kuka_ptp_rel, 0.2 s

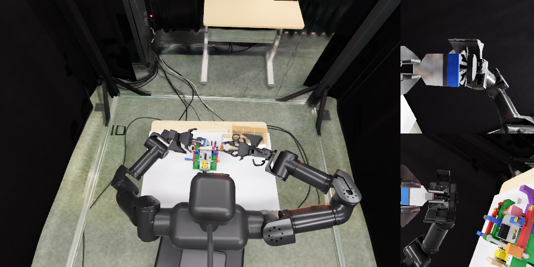R joints -116 -78 131 -134 126 7 -18, 375 -75 310, 26 92 -29, -91 12 -40, 22. L joints -34 40 -48 -91 47 -21 -66, 405 12 279, -23 -97 11, -91 17 -38, 12. Camera -88 36 1337, 46 1 -89, 3 -100 1

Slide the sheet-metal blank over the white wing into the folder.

R: PTP_REL {A1 -6.96, A2 -1.95, A3 9.60, A4 2.71, A5 8.03, A6 0.76, A7 -7.01}
R: GRIP(23.1)
L: GRIP(0.0)
